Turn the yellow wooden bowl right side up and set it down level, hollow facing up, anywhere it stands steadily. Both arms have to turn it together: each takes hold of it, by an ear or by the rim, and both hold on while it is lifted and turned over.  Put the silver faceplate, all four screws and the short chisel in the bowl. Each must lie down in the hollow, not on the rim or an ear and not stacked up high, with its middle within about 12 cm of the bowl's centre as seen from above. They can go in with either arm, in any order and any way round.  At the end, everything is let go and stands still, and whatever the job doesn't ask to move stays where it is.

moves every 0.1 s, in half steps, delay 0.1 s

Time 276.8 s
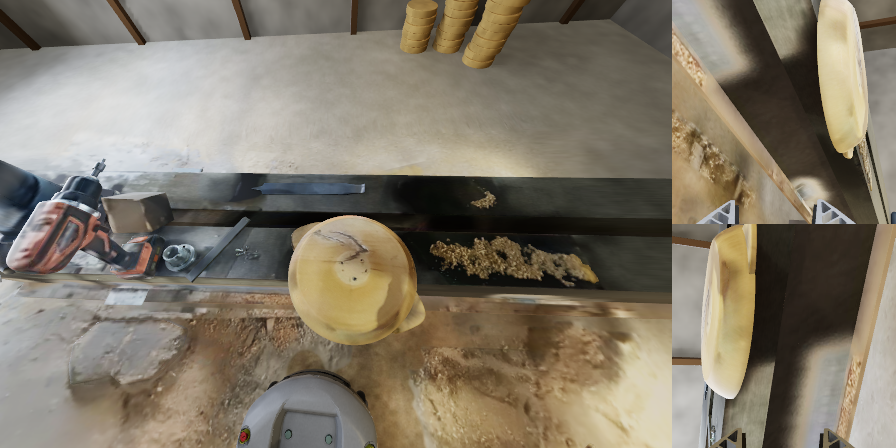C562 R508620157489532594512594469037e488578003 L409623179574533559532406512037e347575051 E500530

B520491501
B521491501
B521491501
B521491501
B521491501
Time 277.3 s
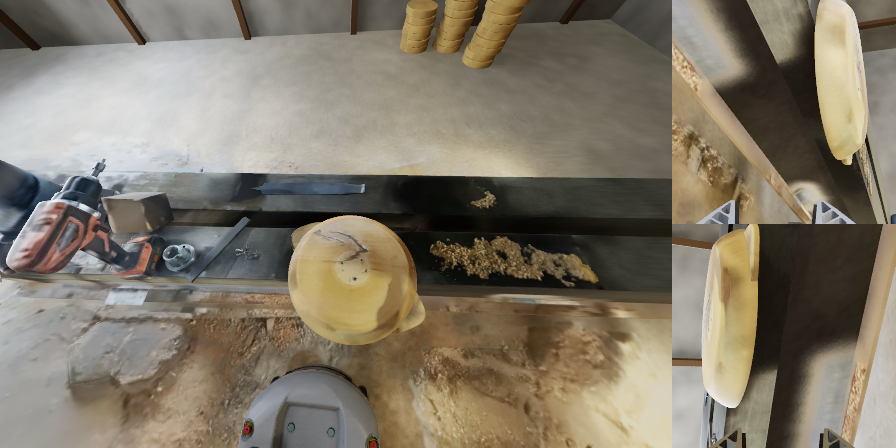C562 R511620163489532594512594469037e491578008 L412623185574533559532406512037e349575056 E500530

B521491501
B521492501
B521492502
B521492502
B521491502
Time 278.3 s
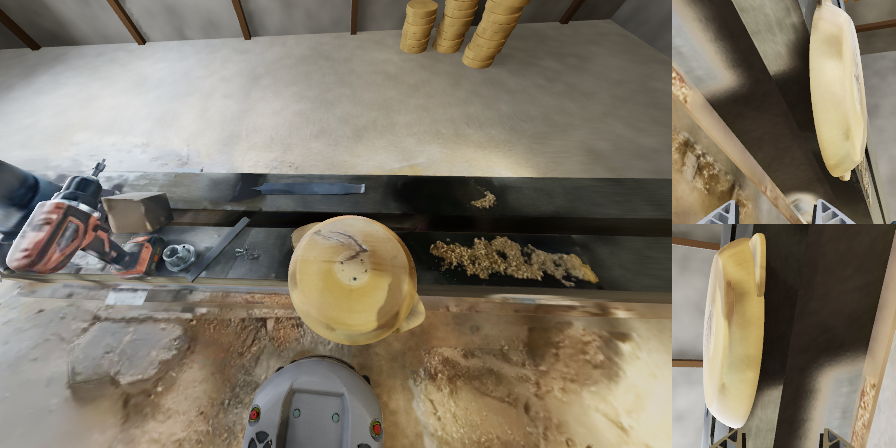C562 R516620174489532594512594469037e496578019 L417623195574533559532406512037e355575066 E500530

B520491501
B520491501
B521491502
B521491502
B521491502
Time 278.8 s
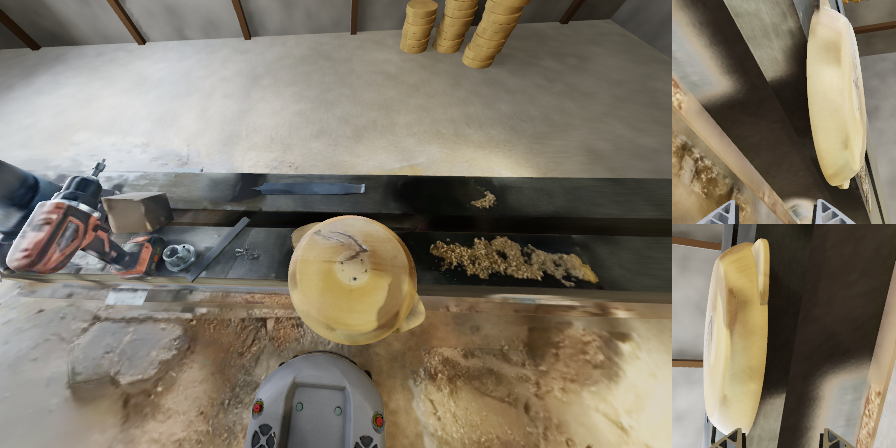C562 R518620179488532594512594469037e499578025 L419623201573533560532406512037e357575071 E500530

B521491501
B521491501
B521491502
B521491502
B521491502
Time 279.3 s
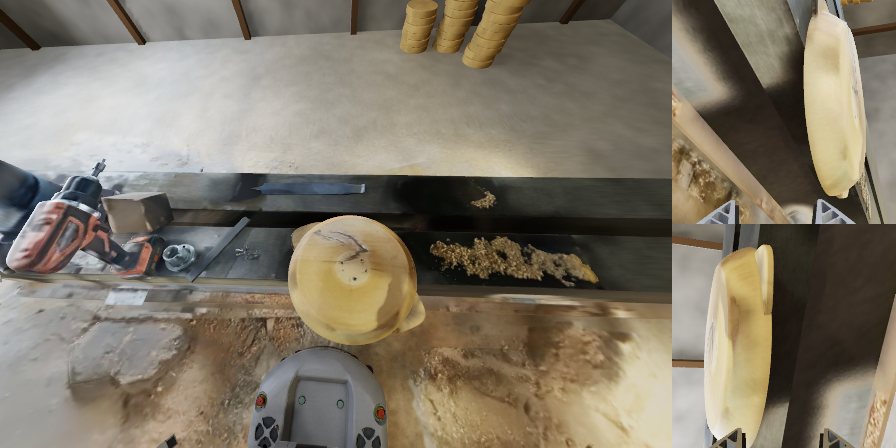C562 R520620185488532594512594469037e502578030 L421623206573533560532406513037e360575076 E500530

B521491502
B521492501
B521492501
B521492501
B521491502
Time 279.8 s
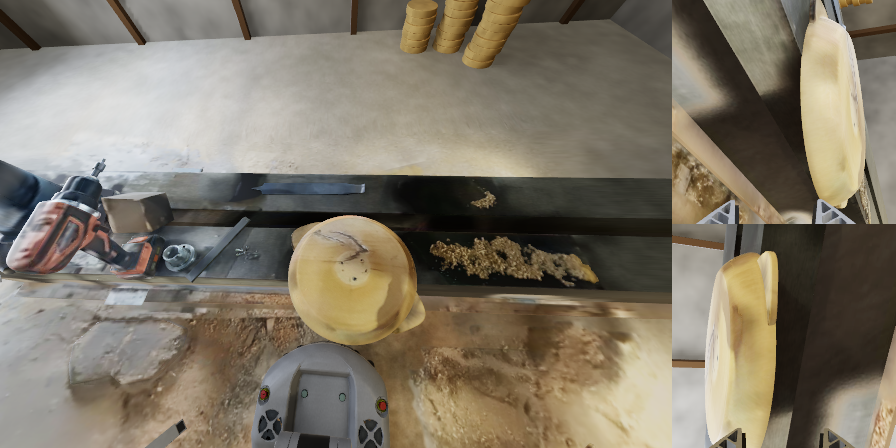C562 R523620191488532594512594469037e505578036 L424623211573533560532406513037e363575082 E500530

B521491502
B521491502
B520491502
B520491502
B520491501
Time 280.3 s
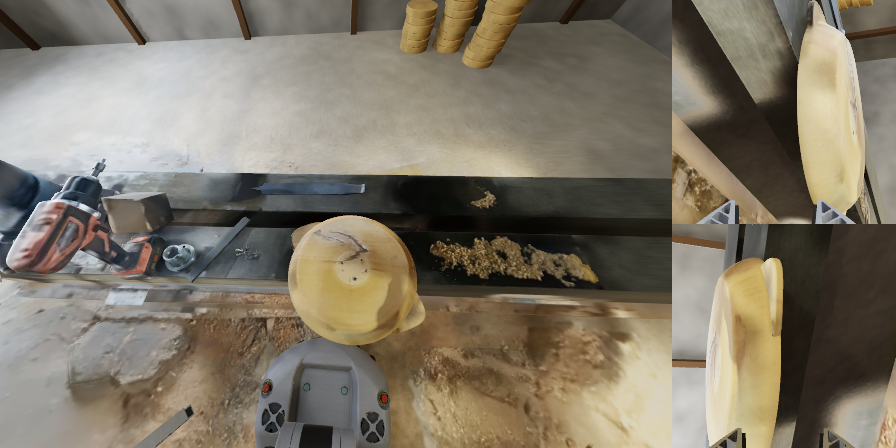C562 R525620196487532594513594469037e508578042 L426623217573533560532406513037e366575087 E500530

B521491501
B521491501
B521491502
B521491502
B521491502
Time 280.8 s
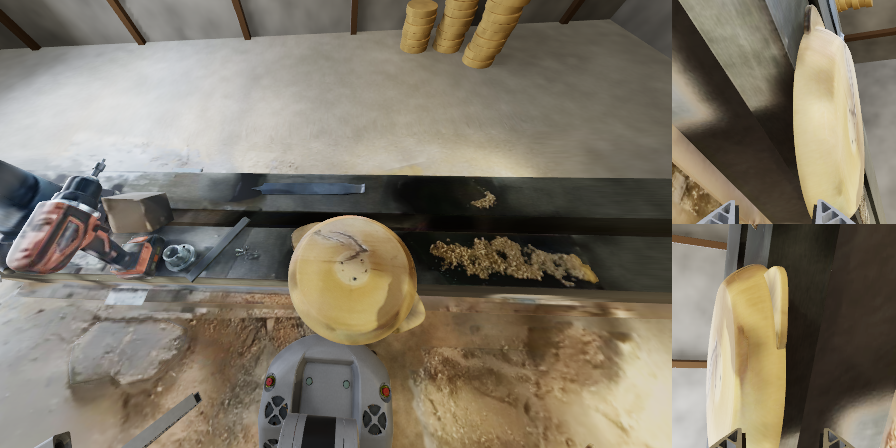C562 R527620202487532594513594469037e510578047 L428623222573533560532406513037e368575092 E500530

B521491502
B521491501
B521491501
B521491501
B521491502
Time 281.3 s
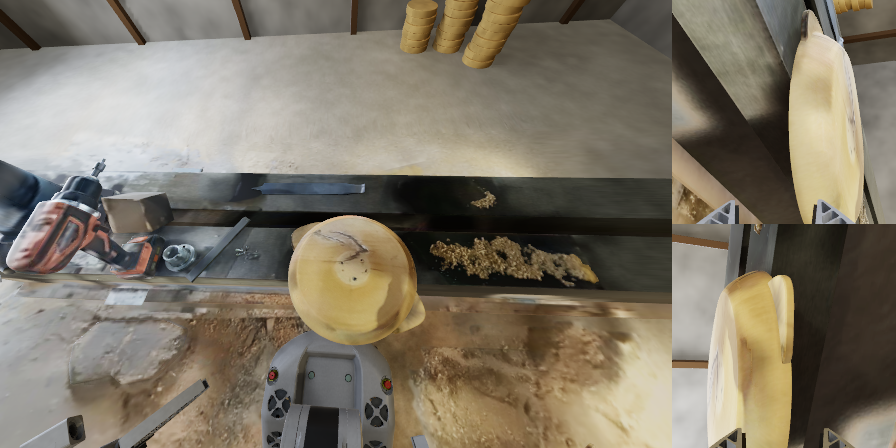C562 R530620208487532594513594469037e513578053 L430623227572533561532406513037e371575097 E500530

B521491502
B521491502
B521491502
B521491502
B520491501
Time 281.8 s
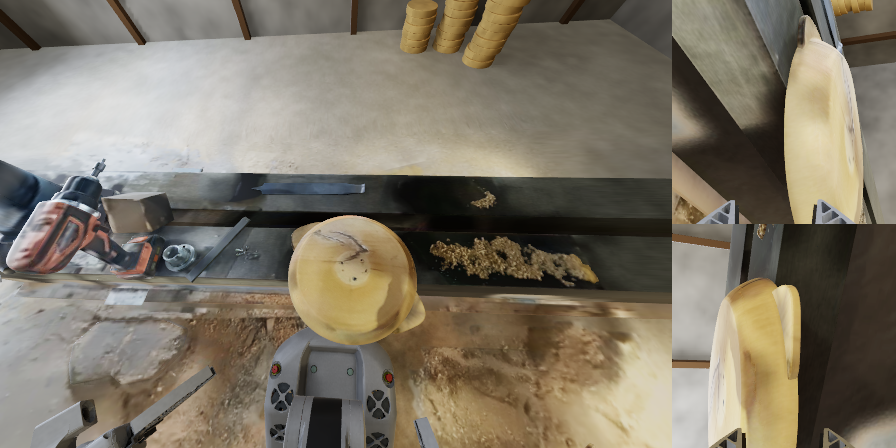C562 R532620213486532594513594469037e516578058 L433623233572533561532406513037e374575102 E500530

B520491501
B520491502
B521492502
B521492502
B521491502
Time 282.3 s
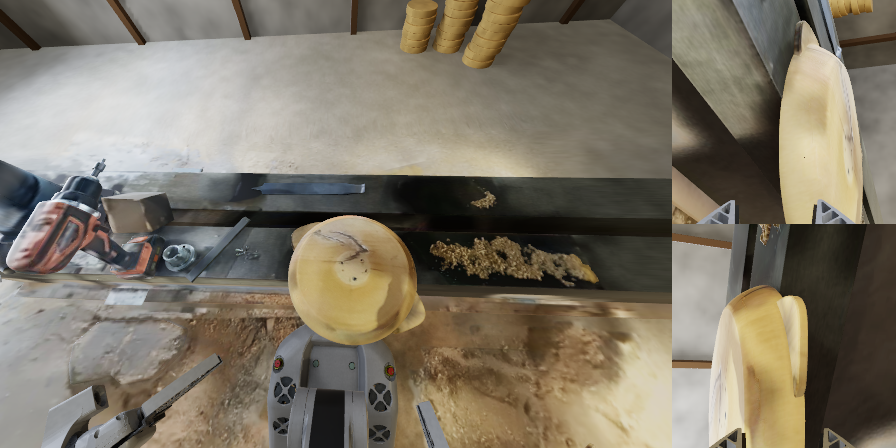C562 R534620219486532594513594469037e519578064 L435623238572533561532406513037e376575107 E500530

B521491501
B521491501
B521491501
B521491502
B521491502
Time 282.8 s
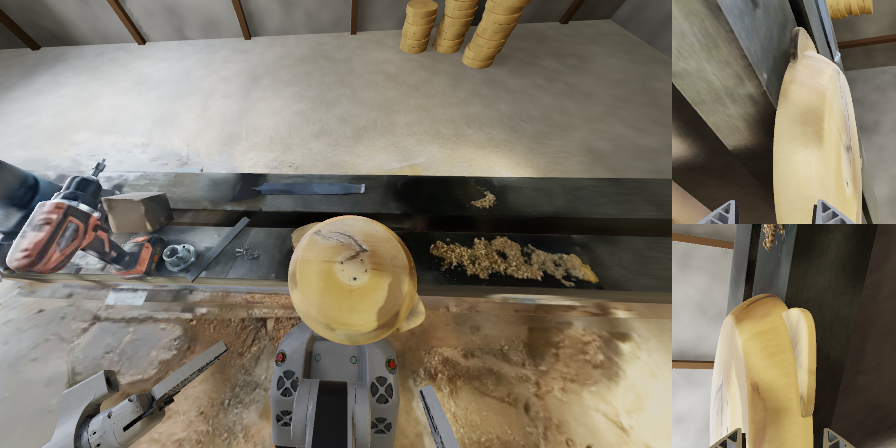C562 R536620225486532594513594470037e522578070 L437623243572533561532406513037e379575112 E500530

B521491502
B521491502
B521491501
B521491501
B520491502
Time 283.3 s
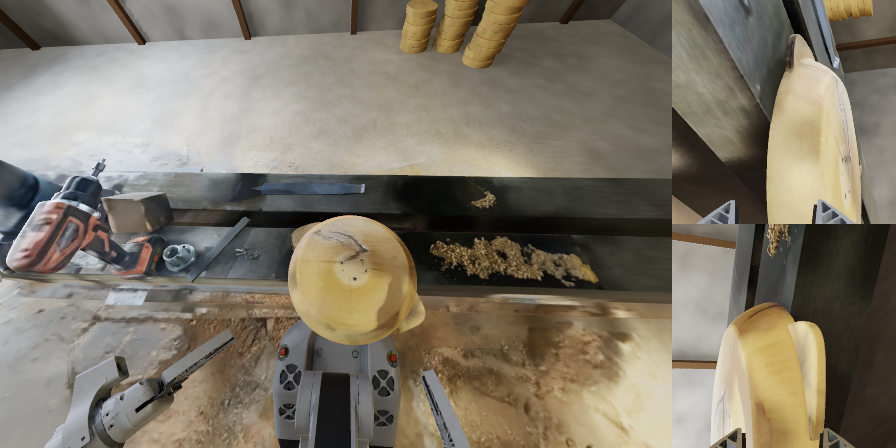C562 R539620231486532594513594470037e524578075 L439623249572533562532406513037e381575118 E500530

B520491502
B520491502
B521491502
B521491501
B521491501
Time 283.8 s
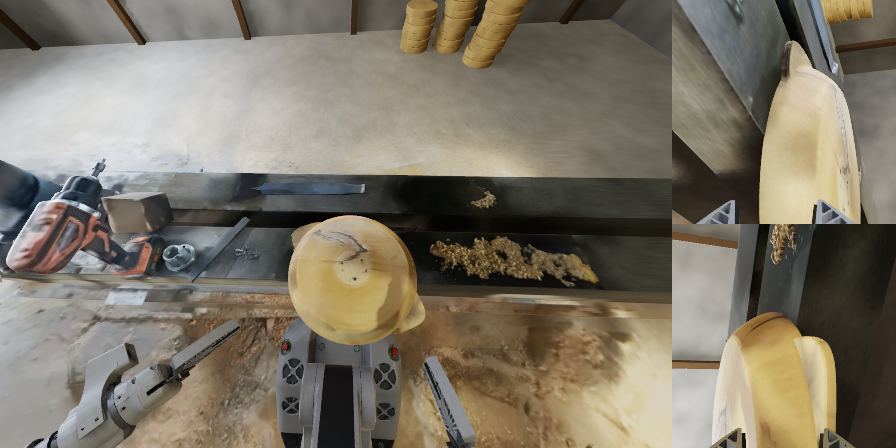C562 R541620236485532594513594470037e527578081 L441623254571533562532406513037e384575123 E500530

B516493501
B512495501
B507496501
hold
hold
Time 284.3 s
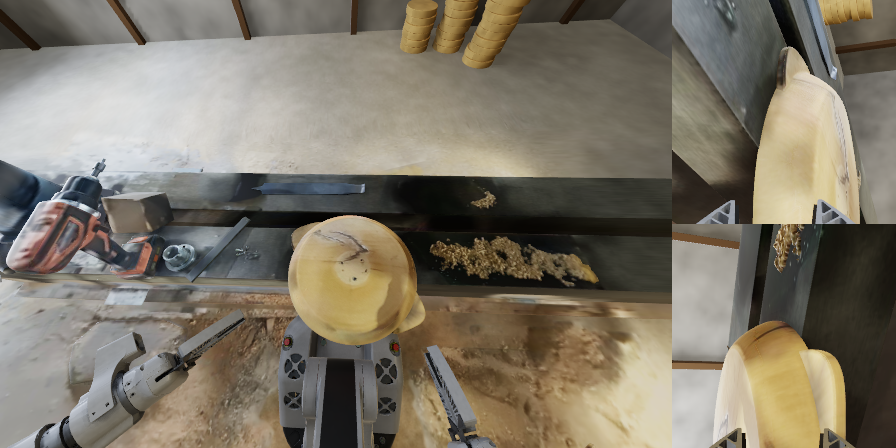C562 R542620240485532593513594470037e529578085 L443623258571533562532406514037e386575126 E500530

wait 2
R502514510508504504500
R507528520518506507500
R513546529527510511500e521524523
R518554537531510513500e528536539
R518558545531510511500
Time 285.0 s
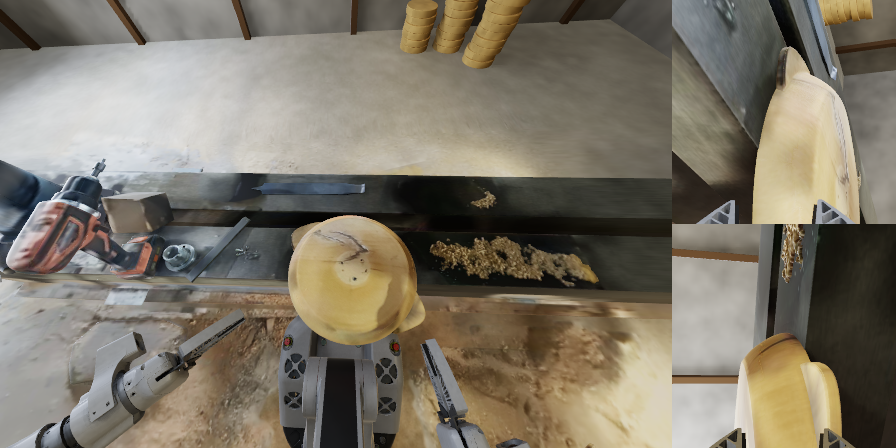C562 R544626244488517598506598483037e530580089 L443623258571533562532406514037e386575126 E500530

R515552553533508510500
R505530564522506507500
R501514570510502502500
R497496556e516520541
R496494540e517512523
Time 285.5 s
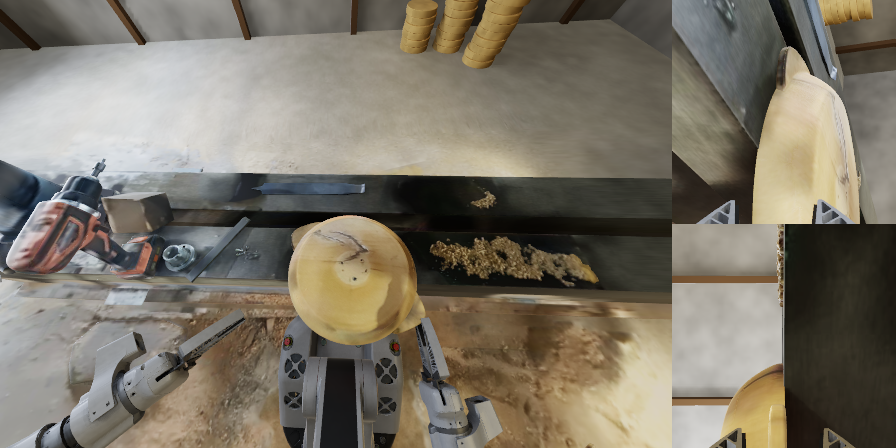C562 R546636256493499600499600501037e533589105 L443623258571533562532406514037e386575126 E500530

R503498522500500500463
R502500510500502500463
R500500504500500500483
R500500502500500500490
R500500502500500500490
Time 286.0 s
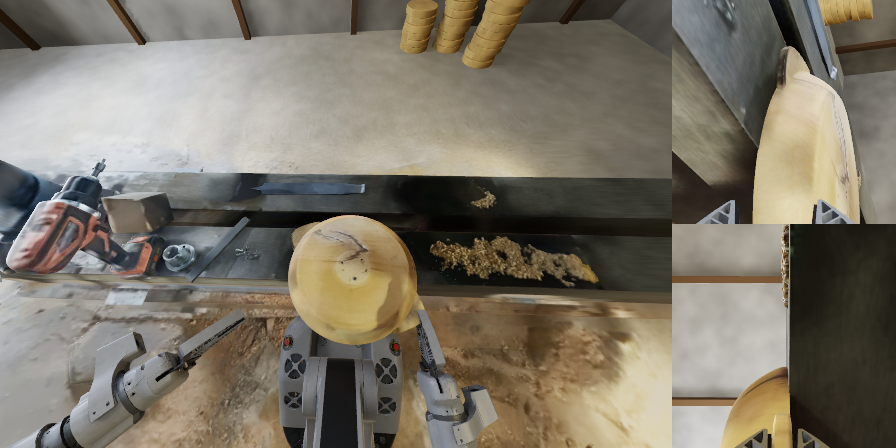C562 R546635259493498600499600501011e536591107 L443623258571533562532406514037e386575126 E500530

R500500502500500500490
R500500506500494500490
R500498508500488500490
R501498512500480500490
R501500516500476500490
R501498518500474498490
R501498518500472498490
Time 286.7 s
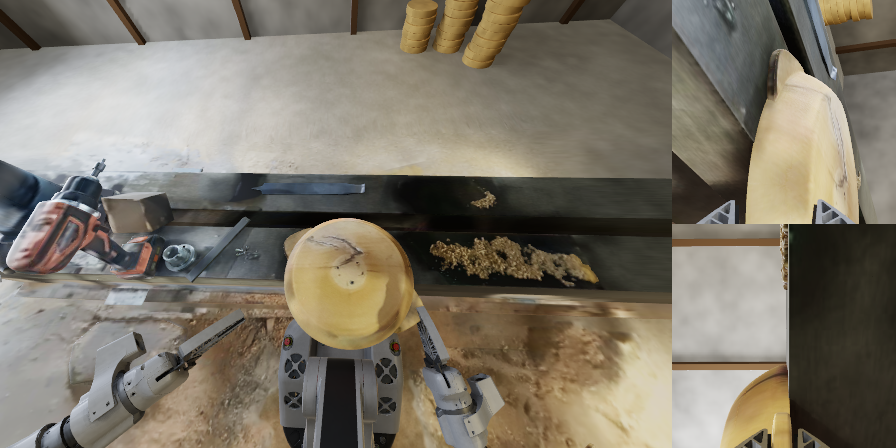C562 R546635261479498598498600501011e545593111 L443623258571533562532406514037e386575126 E500530

R503498518500472498490
R503498518500472498490
R505498518500472498490
R505498520500472500490
R503498520500474500490
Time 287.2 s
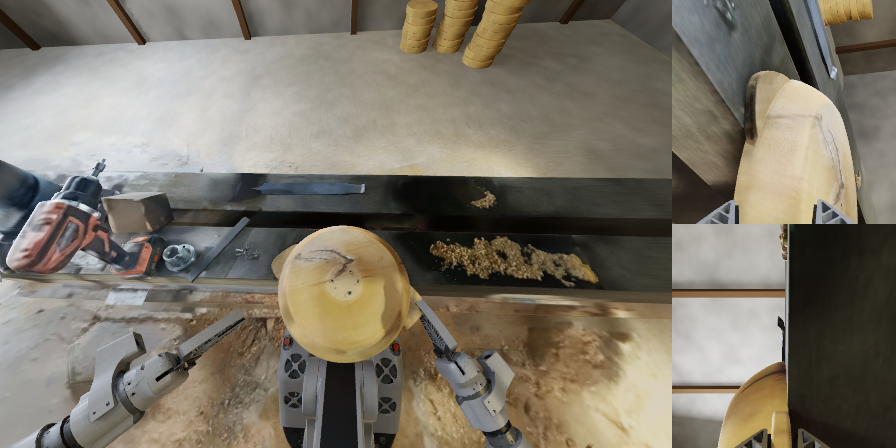C562 R547636264457499590498600501011e562595124 L443623258571533562532406514037e386575126 E500530

R501496518502476498490
R501496512502482498490
R501496512500482498490
R501498514500480500490
R501496512500486498490
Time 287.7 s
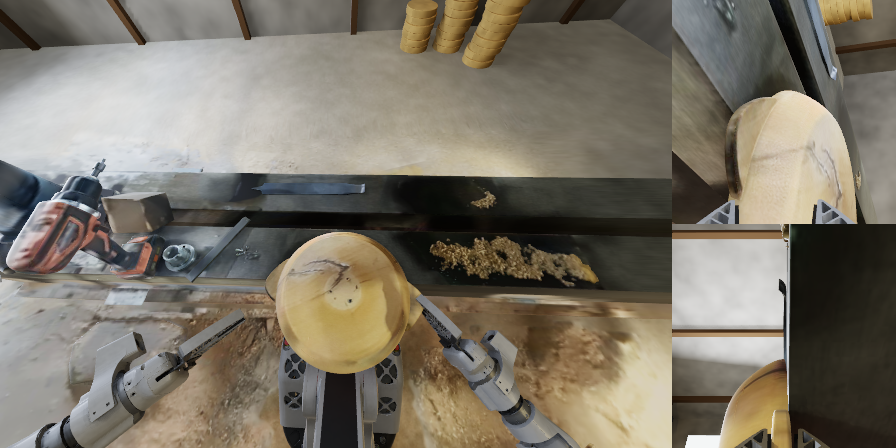C562 R547636267442498581498600501011e573593140 L443623258571533562532406514037e386575126 E500530

R505496512500490498490
R500498506500490500490
R500498506500492500490
R500498504
hold
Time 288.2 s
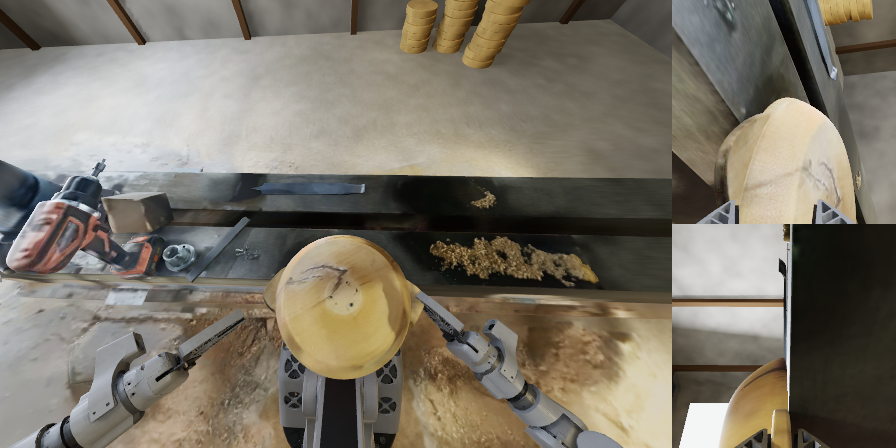C562 R548636268435498576498600501011e577590150 L443623258571533562531406514037e386575127 E500530

hold
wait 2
L504514510504498490500
L507530520507498482500
L509546530513498473500e503508558
L510550540516498467500e500504586
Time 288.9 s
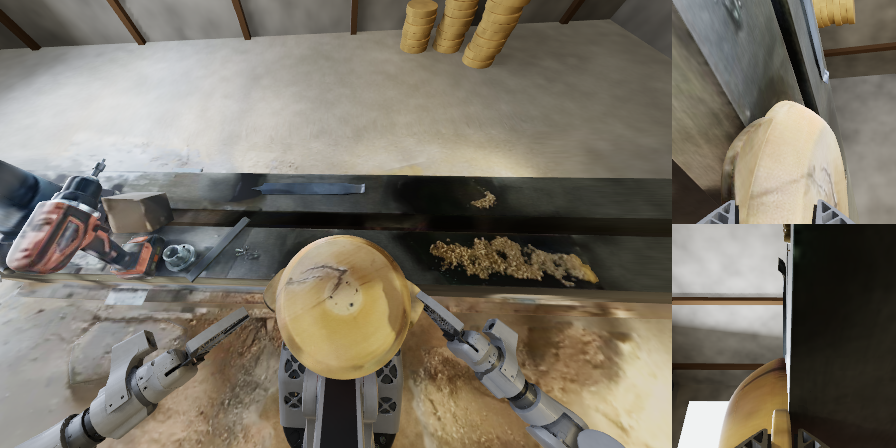C562 R548635268435498576498600501011e577590151 L445627260573524564523403510037e388577131 E500530

L502554550517498469500
L507548560517498469500e527506647
L517524565513496479500
L529502567508496490500
L530492549504498496500
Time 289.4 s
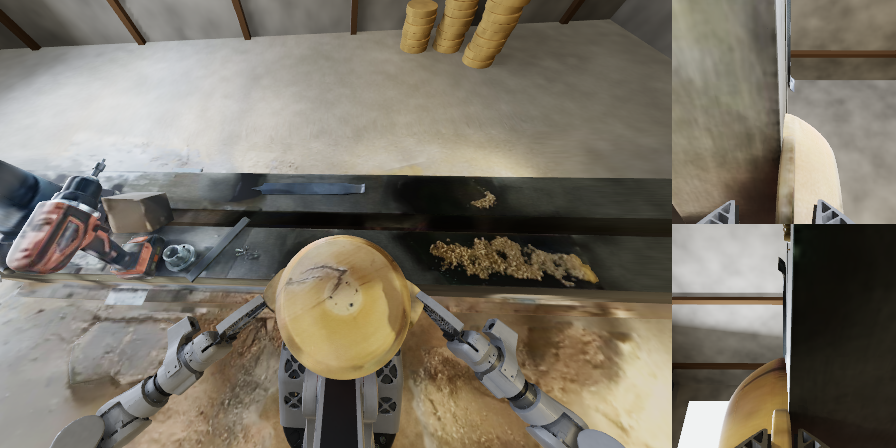C562 R547635268435498576498600501011e577590151 L449639270576500565500400500037e392579155 E500530

L524492531
L513498515502500500463
L506502506500500500463
L500500502500500502482
L500500502500500502489
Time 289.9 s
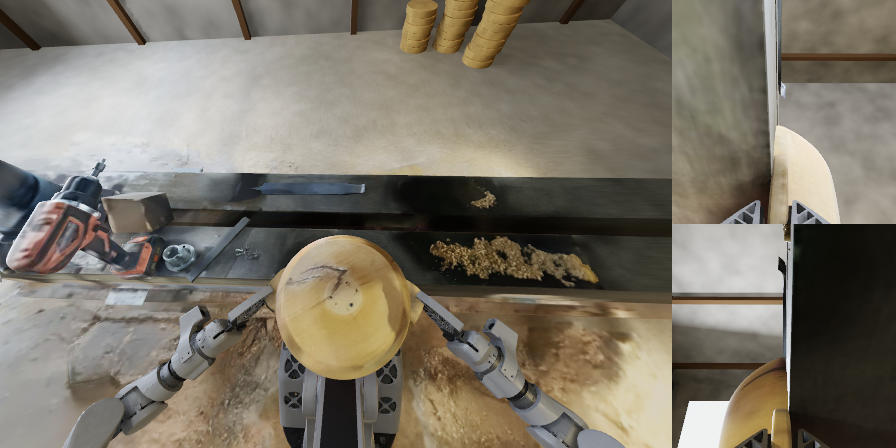C562 R547635268435498576498600501011e577590151 L453638275575498566499400498012e395579160 E500530

L500500500500500500489
L500500500500500500489
R500486496504496498490 L502486494504504500490
R500472490508494496490 L502472490508508502490
R499450484514488491490 L501450484514512505490
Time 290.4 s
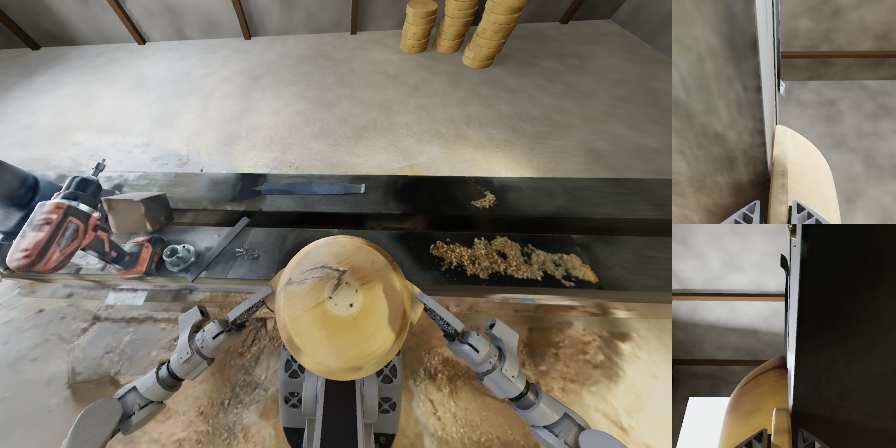C562 R547634268434498575499600502011e578589150 L453637274576498565500400497012e394579160 E500530

R499438478517486489490 L501438478518516509490
R501438478517486489490 L501438474520518509490
R501446476517486489490 L501444476518516509490
R503468486512492493490 L499466488510508506490
R504490496504498496490 L498486496
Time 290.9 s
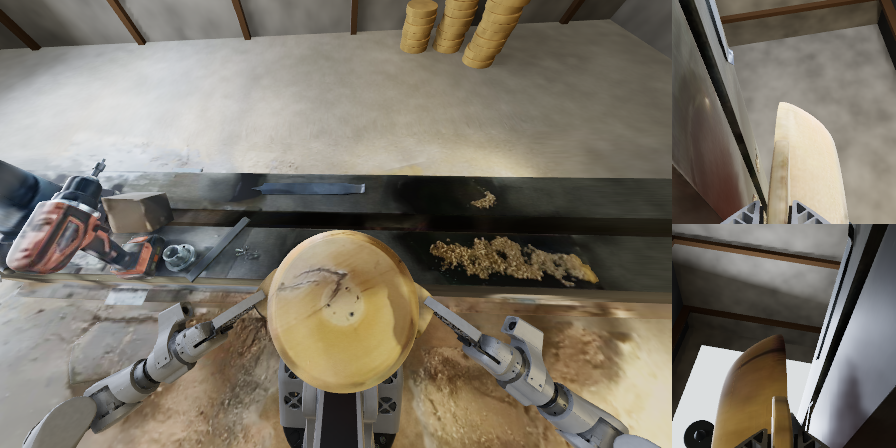C562 R546621262425493566505599516011e584587147 L454623269584494554505402482012e389575159 E500530

R504502500
R504502502
R506500504
R506500504
R506500504
R506500504
R504472492510494492490 L500470492512508505490
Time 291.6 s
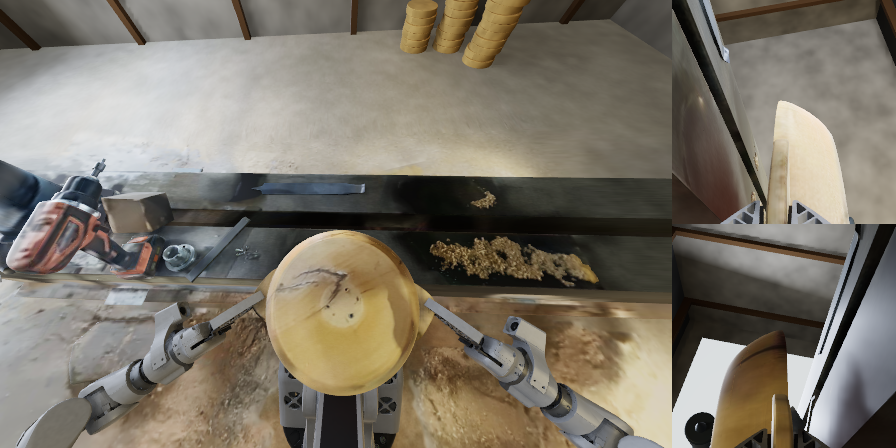C562 R546620261424494565506598517011e585587147 L453623269584494554505402482012e388574158 E500530

R501444482521486485490 L499442480523514511490
R501434476527482481490 L499432476529518517490
R501436476527484479490 L499440474529518521490
R499442476529484477490 L497450476529516525490
R499446476529484475490 L499456476529516525490
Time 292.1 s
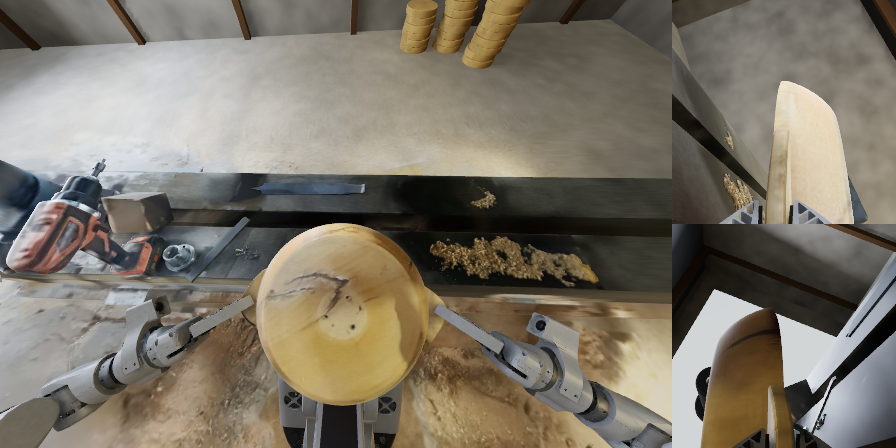C562 R546608256416494554516592535014e591583145 L453607265590493542511409461014e383569157 E500530

R501452482529486475490 L499464478531514525490
R499454484529486475490 L499468482531514525486
R499460486531488474490 L499474486531512525486e474458501
R499460488531488474490 L497474488531512525485e474456503
R497468488531488476490e534468494 L496476490531510525490
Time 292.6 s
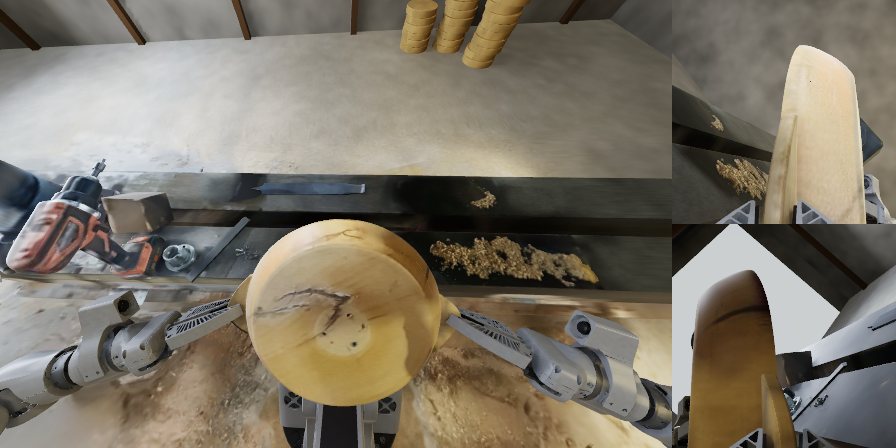C562 R546598252410501543529575559016e599577143 L454596260595501530521426436017e377561156 E500530

R500468492531488476490e534466494 L498482492531510525490
R500474492531488474490 L498486494533510522490
R500476494533488476490 L498486496533510522490
R500476496533490478490 L498486500535510522490e486464509
R500474500533490478490e522474499 L498486500535510520490e486462511
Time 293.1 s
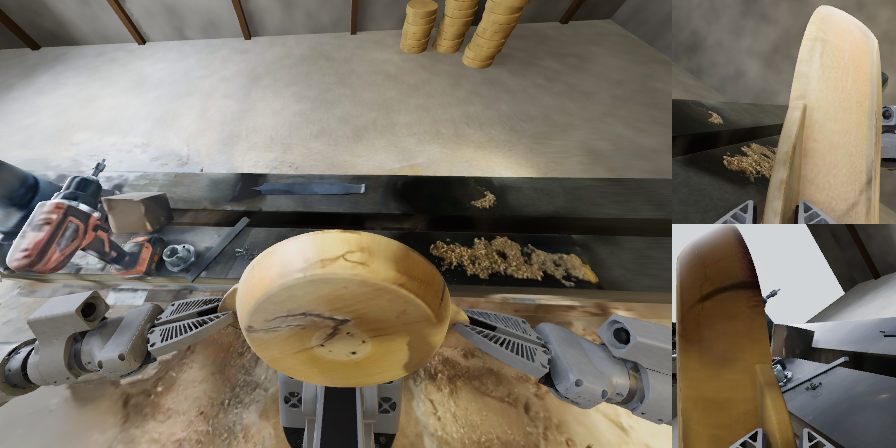C562 R546593250407510536536550579017e605571142 L453591258597511523526451417019e374555156 E500530

R498478500533488478490e522472501 L496484504535510520490
R500482502533488476490 L498486504535510520490
R500482504533490476490 L498488506535510520490
R498482504533490478490 L498488506535510518490e492472510
R500482508535490480490 L498488510537510518490e493470512
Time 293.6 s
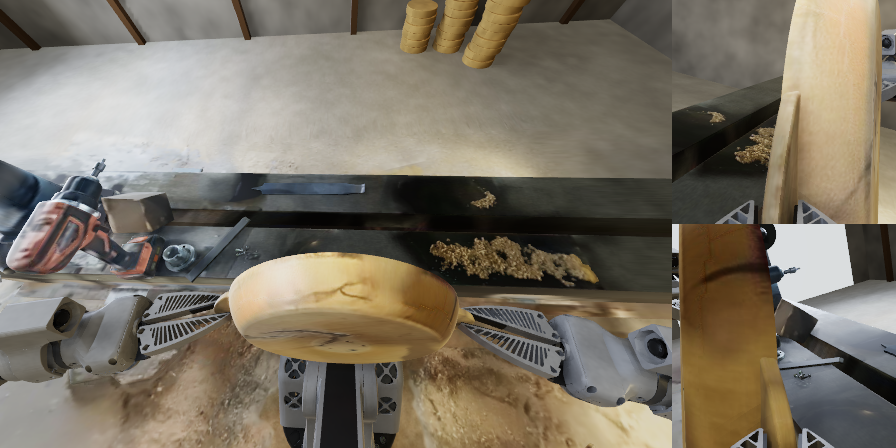C562 R547591251407519531535519592015e608567143 L453588258596521520523482404018e372549158 E500530

R498482508535488480490e514476509 L497488512537508518490
R499484512535490478490e518472509 L497490516537508518490
R503484518535492478490 L501494518535508518490
R501488522535494478490 L501494522535506518490e497478512
R501490524533494480490 L499496526537504518490e494474510
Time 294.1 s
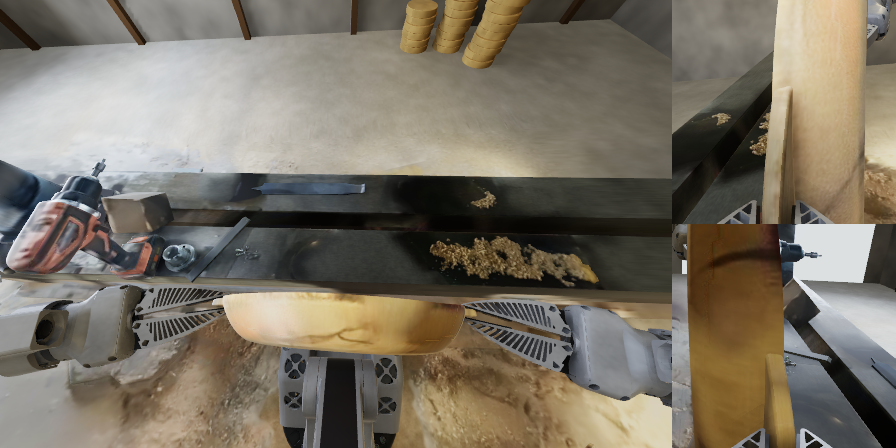C562 R548590254409528530527486595013e610563145 L453587261593530520516515402015e371545160 E500530

R499492526535494480490 L497496528539504518490
R499494530535496480490e508486504 L498496532537502518490
R500500532535500480490e510486500 L500502534537500516490
R504500534537500480490 L502502534537500516490
R504506534535502482490 L502508536537498514490e500500502
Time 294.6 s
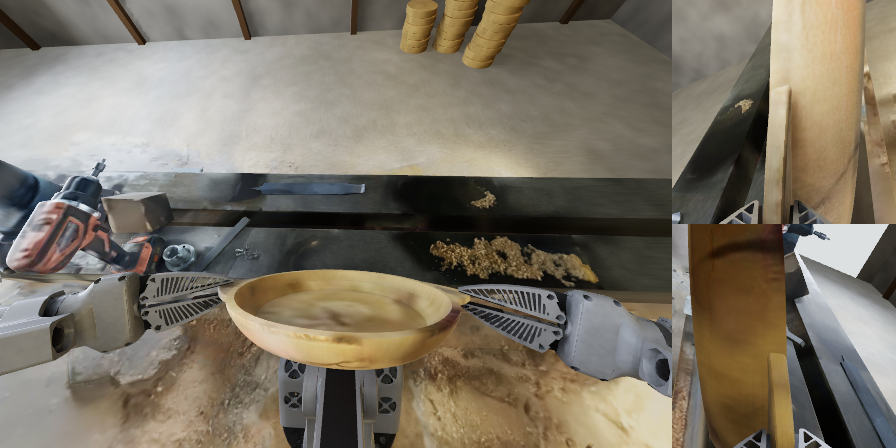C562 R549592261414535537519455587012e611562146 L453588268588538528508547412013e371543162 E500530

R504508536535502482490 L502510540537496514490
R502512538535504482490 L500516540539496514490
R502516540535506484490 L502520540539494512490
R502522540535506486490 L502526540537494510490
R502524540537506486490 L502530540535492510490
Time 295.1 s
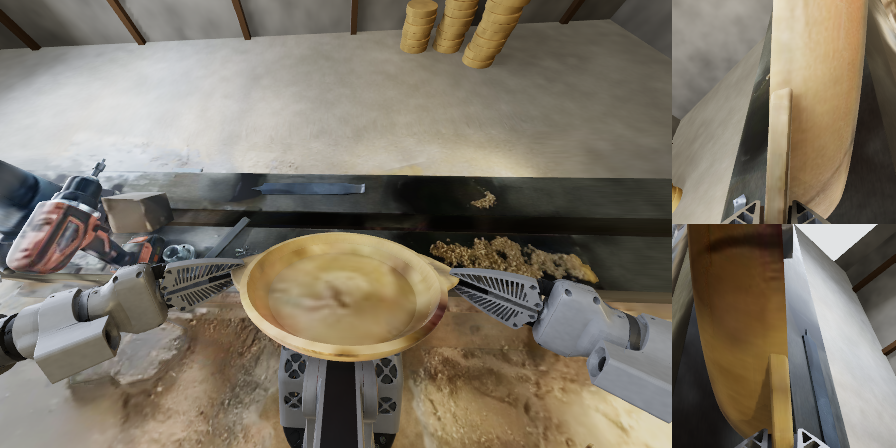C562 R550597272422537550510428569011e608566146 L454594277582537543502574433012e372546162 E500530

R502528542537508488490 L502530542536492508490
R500532540536508490491 L502534540536492508490
R500538538536508490491 L502540540536490506490
R502540540536510490491 L504546538536490506490
R502548536534510492491 L506556534534490504490
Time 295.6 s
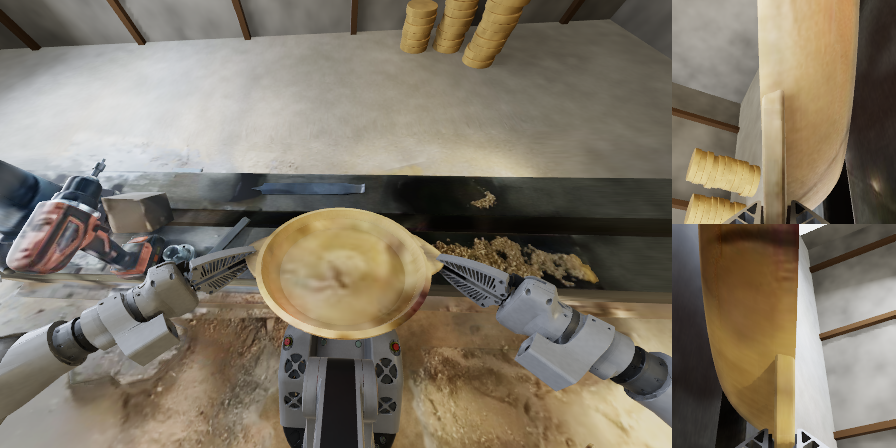C562 R551607283430528565502409542010e601575146 L454603288575528560497592460011e376556161 E500530

R502554534532510492491 L506560534532490502490
R499538524522508497491 L505542524520492501490
R499536522520508499491 L503538520518492501490
R499540522520508497491 L503542520520492501490
R499544518516508497491 L503548518516492501490
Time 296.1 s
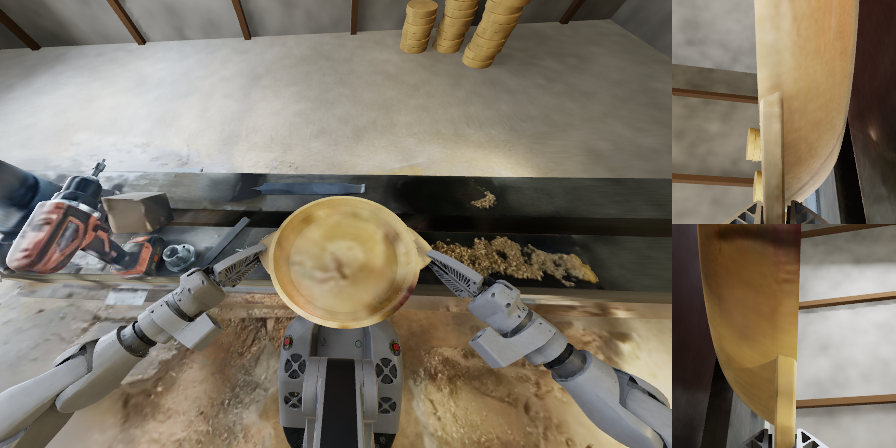C562 R553619290437517576498402520010e591582148 L454617295569516571495598482011e383566163 E500530

R499530516516508499491 L503532518514492499490
R498516510510504502491 L502518510508496500490
R498512508506502502491 L504516506506498500490
R496512508506502500491 L502514506508498500490
R496514506506502500491 L502518506506498500491
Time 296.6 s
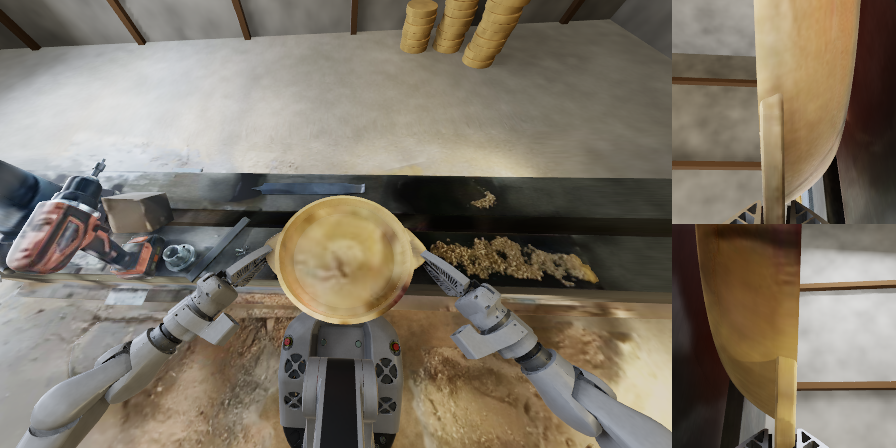C562 R553627293440511580497401511010e586585150 L454624297566510575495599491011e388570165 E500530

R496510504506502500491 L502514506504498500490
R496508504 L502510504504498500490
R496508504504502500491 L502510504
R498508504506502500491 L504510504504498500490
R498510502 L504512504
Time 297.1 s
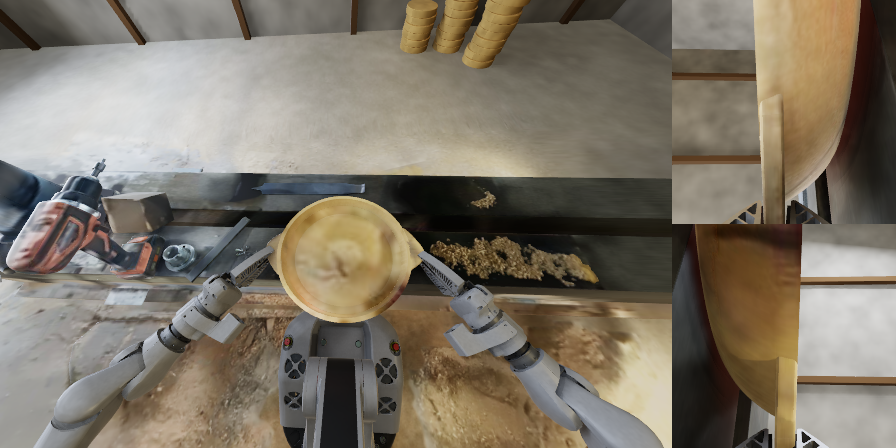C562 R553630294442508581496400508010e584586152 L454628298564507576495600494011e390572168 E500530

R496508502 L504510500504500502490
R496506500 L502506500
R496504498 L502504500
R496502498 L504504500
R496504498 L504504498
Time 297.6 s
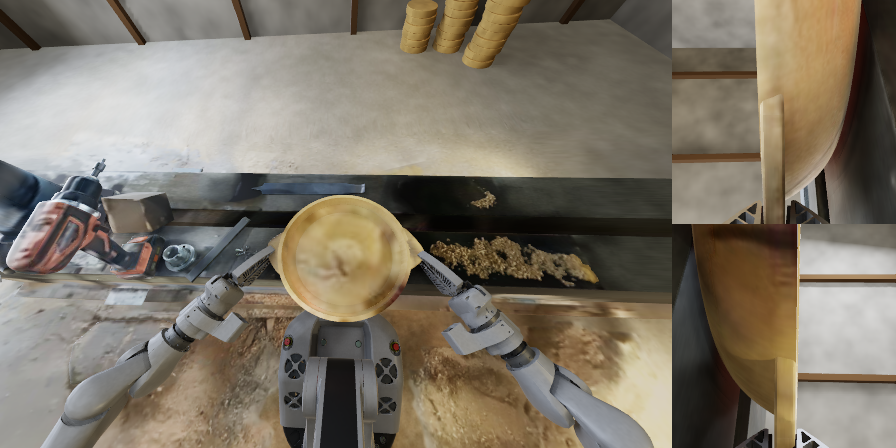C562 R553631295442507581496400506010e583586153 L454629299564506577495600496011e391572169 E500530

R496504498 L504504498
R496504498 L504504498
R496502498 L502504498
R496502498 L502504498
R496504498 L504504498
R496504498 L504504498
R496504498 L504504498
R496504498 L504504498
R496502498 L502504498
R496502498 L502504498
R496502498500500500524 L502502498498500500524
R496502498500500500524 L502502498498500500524
R496502496500500500520 L502502498500500500520
R500504496
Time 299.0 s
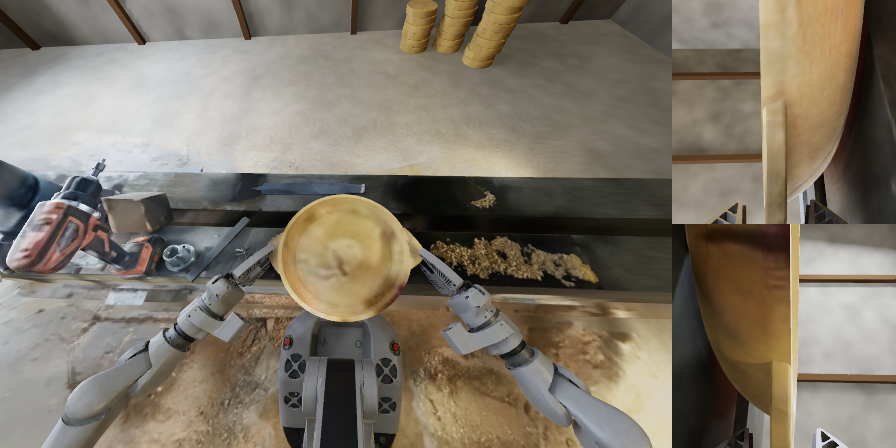C562 R553631295442507581496400506031e583586153 L455629299564506577495600496031e391572169 E500530

R500504498
L498504498
L498504498
R515498479 L481498479
R528494459 L464492460
R543488446492504504500 L452494458488498495500
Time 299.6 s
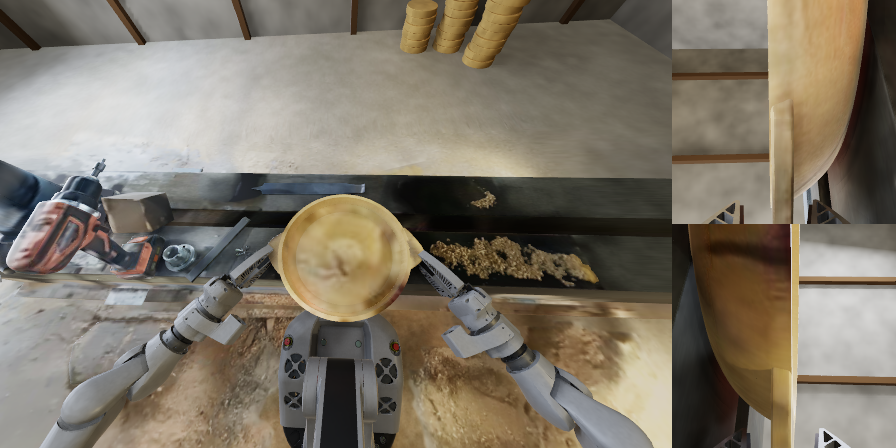C562 R554630292442507581496400505032e584586150 L453627297564505577495600497032e390572167 E500530

R545488440484506509500 L450498466476496491500
R526496451486504507500 L469498475480498493500
R518498457480506509500 L477500485478498491500
R526484463475510515500 L474496497469494487500
R528484459471514517500 L470490501467492486510
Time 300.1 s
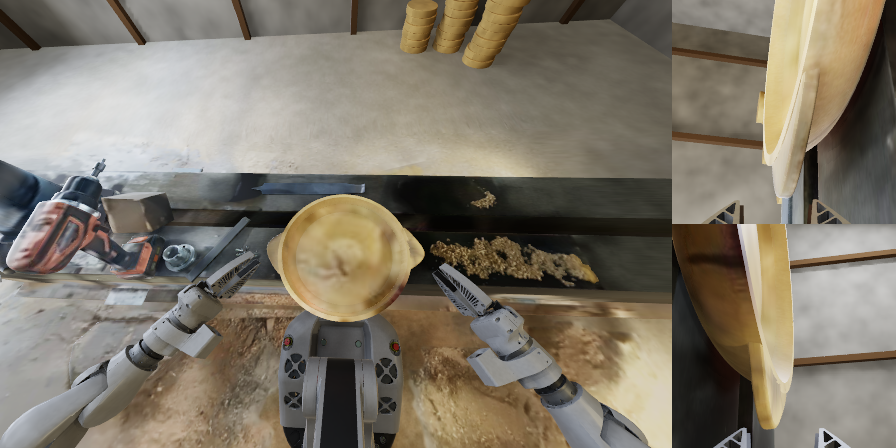C562 R562626282446512584505402518032e591584135 L443625292561515578503598479032e383569158 E500530

R526490455471514517500 L472492499467492486510
R526488455473514517500 L468494502467490486506
R528488457473516517500 L466492502467490486500
R526488457473516517500 L466494502467488486500
R524488457473516519500 L466494504467488486500
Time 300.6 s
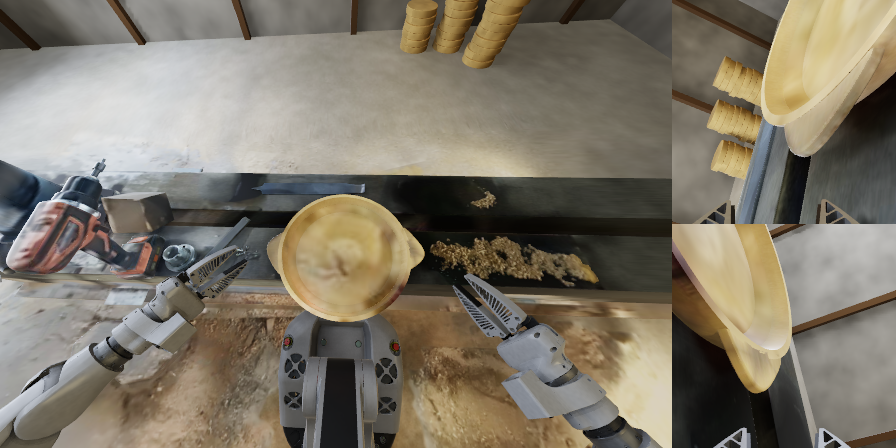C562 R570620273455524586524411538032e594580118 L435622294557529577519586453041e379566153 E500530

R524488461475516517500 L468498504467486486500
R522490465479516517500 L468498506467486486500
R515494471485512513500 L470504503467484486500
R511496479488508509500 L468506504469484485500
R508498490492504504500 L470510503469482485500
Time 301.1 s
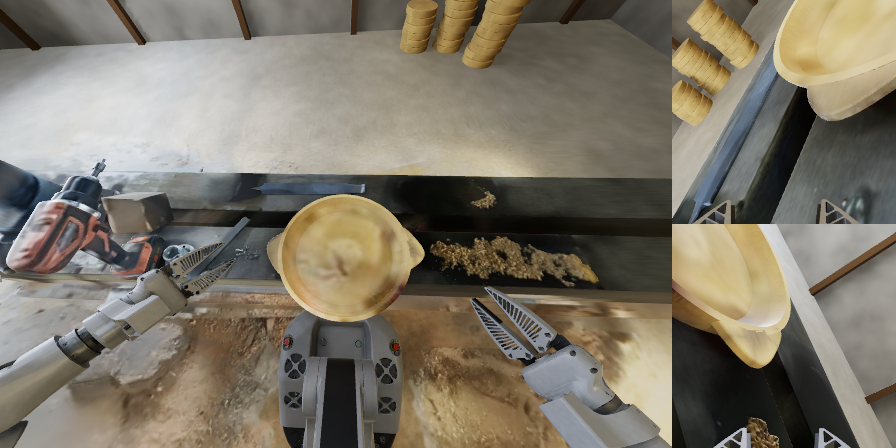C562 R574617264462533586541423548032e595576107 L427622295553543574537566435041e377562151 E500530

R504498496 L470510505469482485500
L472508507471482485500
R502496498 L470510509471480485500
L472510509471478487500
L472510509471478487500
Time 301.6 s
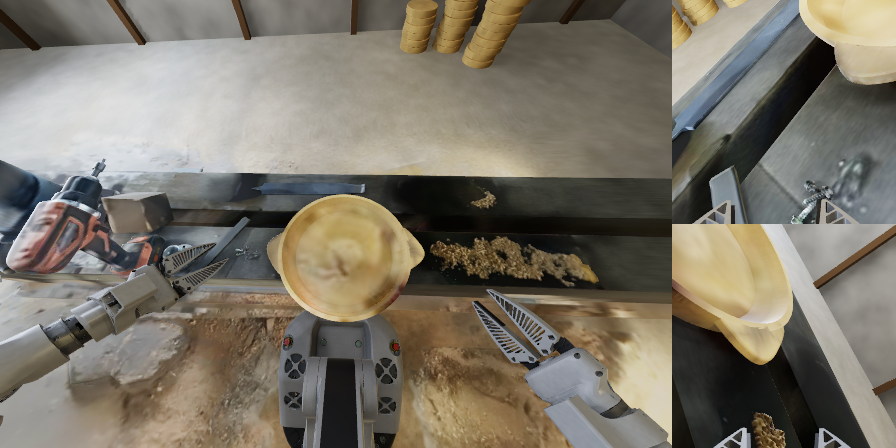C562 R575617263463535586542424550032e595576106 L419626296547556569556541428041e376560153 E500530

L472510509473478485500
L472510509473478485500
L472512509473476487500
L476508509477478487500
L486502507486486491500
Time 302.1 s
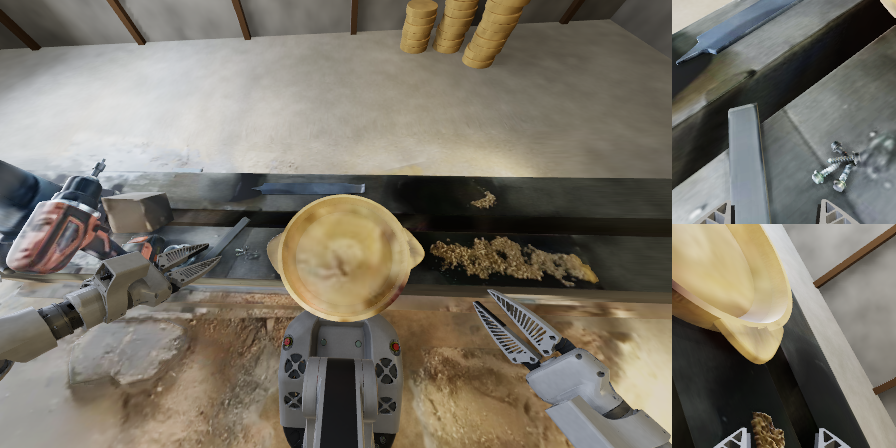C562 R575617263463535586543424550032e595576106 L412630298540567562573517434041e377559159 E500530

L488502507488488493500
L490504504488488493500
L490504504488488493500
L490504504490490494500
L494500504494494496500
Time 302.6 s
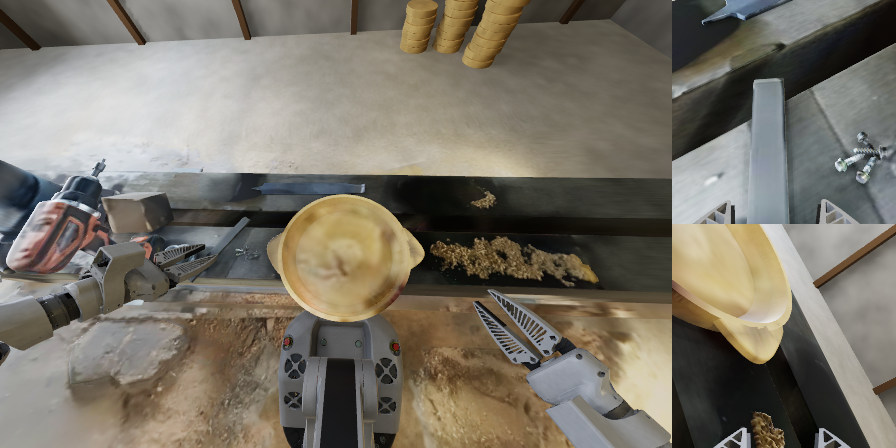C562 R575616263463535586543424550032e595576106 L409632299537572559581506442041e378558164 E500530

L496500502494494496500
L494502502492490494500
L494502502492490494500
L498500502496494496500
hold
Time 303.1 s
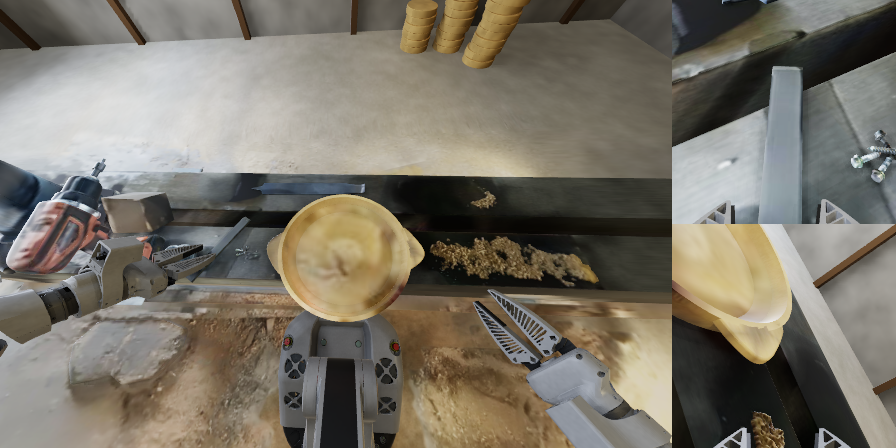C562 R575616263463535586543424550032e595576106 L407633299535574557585500447041e378558167 E500530

hold
hold
hold
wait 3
L502500506
L506500510
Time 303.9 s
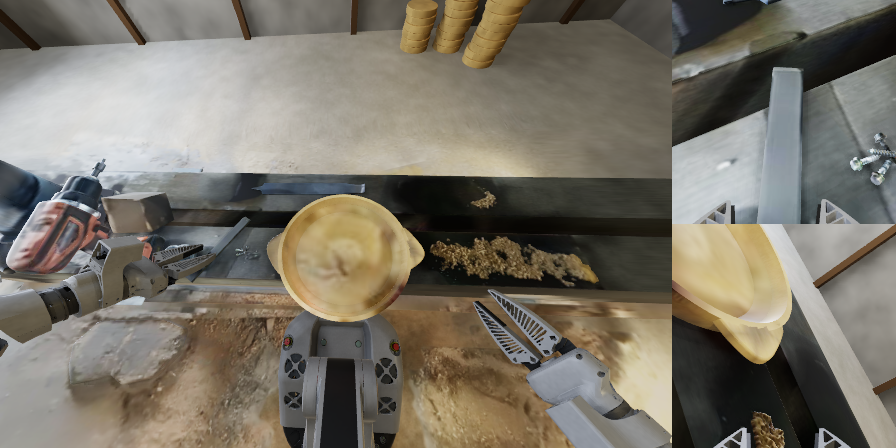C562 R575616263463535586543424550032e595576106 L407632300536574557585499448041e379558167 E500530

L508500510
L506500510
L504502510
L504502510
L504502510
